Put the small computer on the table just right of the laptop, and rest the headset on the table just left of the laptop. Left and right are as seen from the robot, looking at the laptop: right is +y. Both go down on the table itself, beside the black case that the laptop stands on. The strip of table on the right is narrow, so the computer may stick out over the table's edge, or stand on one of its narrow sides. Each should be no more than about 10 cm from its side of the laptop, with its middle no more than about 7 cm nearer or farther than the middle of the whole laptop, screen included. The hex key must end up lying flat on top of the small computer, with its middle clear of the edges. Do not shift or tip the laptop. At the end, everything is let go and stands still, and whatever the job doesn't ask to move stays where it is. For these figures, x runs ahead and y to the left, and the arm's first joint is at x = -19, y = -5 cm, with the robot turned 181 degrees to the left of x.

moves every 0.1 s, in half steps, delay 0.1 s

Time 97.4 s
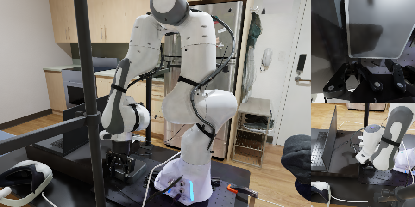C517 R461637422493598479587495451064e514474427

R545498560499508494500e521492488
R547502564499510494500
R547506561499512494500
R542504551498512496500
R540506547498512496500
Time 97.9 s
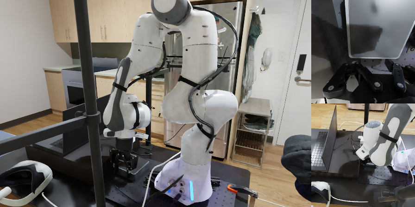C517 R464637427493598480585495448064e516473426

R546502553498514496500
R548500560499518494500
R552498565499520494500
R553492560499518494500e517488470
R556496566499520494500
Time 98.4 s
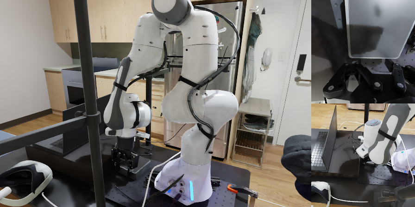C517 R466636430492598479582494444064e516473426

R554500559499516494500
R546504546499512494500
R543508539498512496500
R547510541498514496500
R550506544498514496500
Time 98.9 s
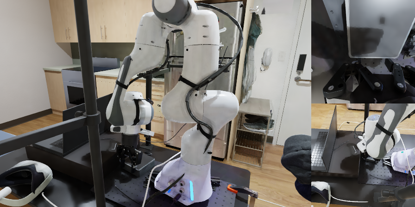C517 R469636436492598480578494438064e518472425

R553504546498516496500
R558502552498518496500e513496492
R562500557496520495500
R562498555496518495500
R565500557497520493500e515496493
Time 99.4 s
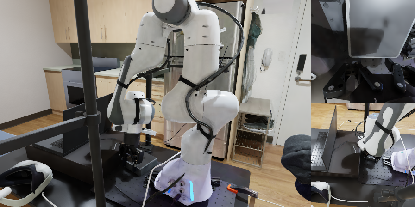C517 R470636438491598480576493435064e518472424

R568500559496522495500
R557504544496518495500
R555498537496514495500
R558496542496518495500
R560498543496518495500
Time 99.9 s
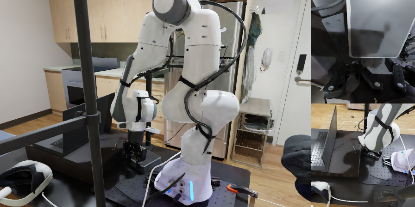C517 R474636443491598480571492430064e519472424

R556502538496516495500
R559500538496518495500e512496497
R561502542495520494500
R561506539495520494500
R557500534494516495500
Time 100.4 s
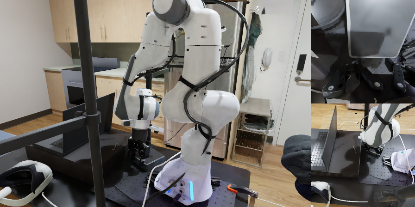C517 R478635448490598481566492425064e520471423

R500500500500500500500
R500500500
R494502495
R497502498
R498502496
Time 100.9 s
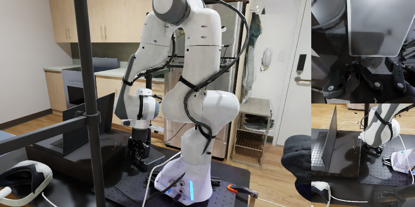C517 R478635448490598481566492426064e520471420

R498502496
R498502496
R491468496500506497500
R485432497501508496500
R487404508506514492500
R490386527513520485500
R496382536519526481500
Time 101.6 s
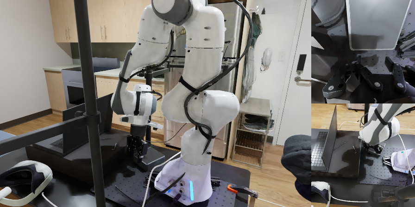C517 R476627448491598482561491422064e519471404

R500386537519532477500
R504418525514524481500
R507448515508516486500
R509476504501510491500
R507492497497506493500
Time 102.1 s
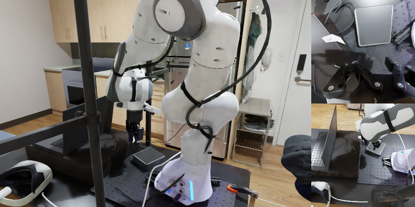C517 R475613453496600493552496414064e520475376

R506500495495506494500
R506502492494504495500
R506502492494504495500
R506502492494504495500
R506502492494504495500
R506502492494504495500
R506502492494504495500
R506502492494504495500
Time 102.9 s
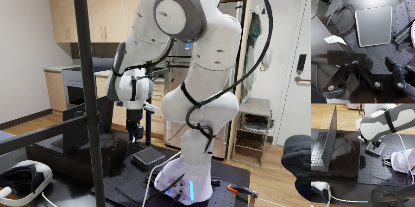C517 R475612453497600494550496414064e520476374

R505500496496502495500
hold
hold
hold
R498498503
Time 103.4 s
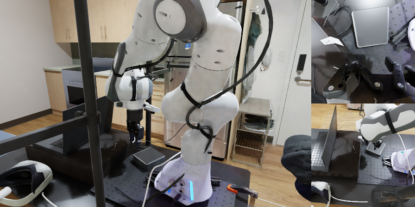C517 R476613452499600492549494413064e520476374

R496498502
R496498502
R494498501
R494500501
R494500501
R494500501
R496500499
R496500499
R496500499
hold
R493504500498500503500e501492518
R485512497495496506500e508480547
R475528494492492511500e516466593
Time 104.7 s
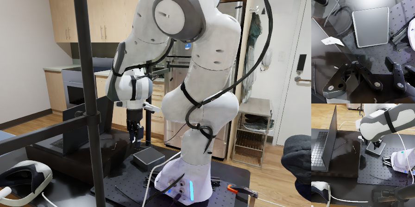C517 R475612453499600491549493413064e520474378

R466548493491490516500e519456647
R465574484487488518500e515456697
R476602475485486517500e500470732
R496626465483486510500e479492744
R517636460485486504500e460516733
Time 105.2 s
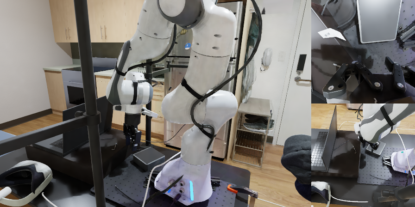C517 R470621452491599487555494417064e521470399

R534630460487488498500e447532699
R533604467492490497500e453534646
R525568479497492498500e467526590
R515538489501494498500
R508518496503494500500
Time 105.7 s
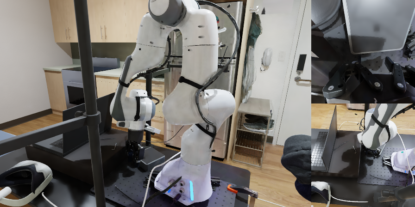C517 R474638446493598479557487419064e517473425

R507508500504494501500
R509506501504494501500
R509506501506494499500
R510506500506494499500
R512506501504494498500
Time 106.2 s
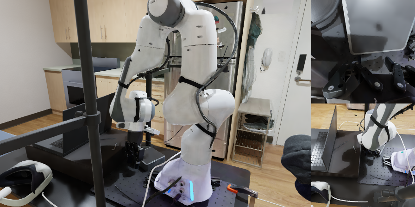C517 R473638446493598479558487419064e516473426

R512506501
R512506501
R511506498
R510506497
R510506497
